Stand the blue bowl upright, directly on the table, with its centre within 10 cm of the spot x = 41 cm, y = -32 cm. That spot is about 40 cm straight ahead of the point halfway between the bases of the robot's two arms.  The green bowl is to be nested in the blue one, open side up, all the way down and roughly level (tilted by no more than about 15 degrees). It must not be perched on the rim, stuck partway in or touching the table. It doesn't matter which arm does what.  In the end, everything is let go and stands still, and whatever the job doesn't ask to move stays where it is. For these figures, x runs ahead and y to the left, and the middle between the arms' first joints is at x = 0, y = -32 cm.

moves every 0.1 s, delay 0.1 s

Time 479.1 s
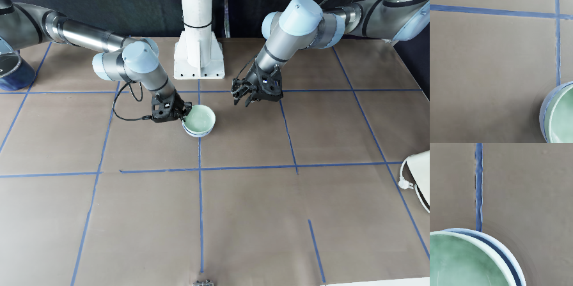C565 R479660346525597501403525496004 L533633348475597499403475497038

R498502500
R498502500
R498501500
R499501500
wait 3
R501499500500500500534
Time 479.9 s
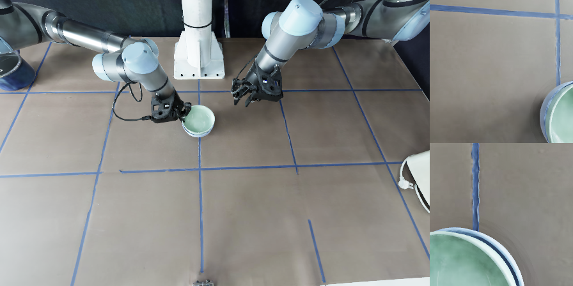C565 R478661346525597501403525496004 L533633348475597499403475497038

R501499500500500500534
R501499500500500500534
R501498500500500500534
R500498500500500500525
R501498500500500500511
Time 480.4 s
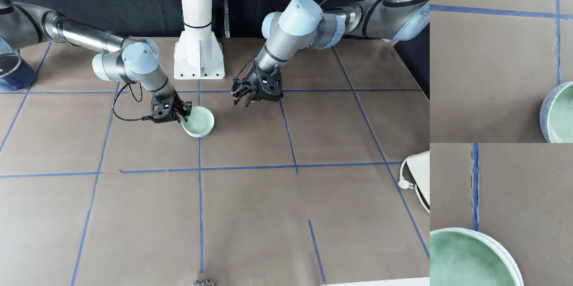C565 R478661346525597501403525496032 L533633348475597499403475497038

R501498500
hold
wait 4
R494485500
R481451504
R466418509
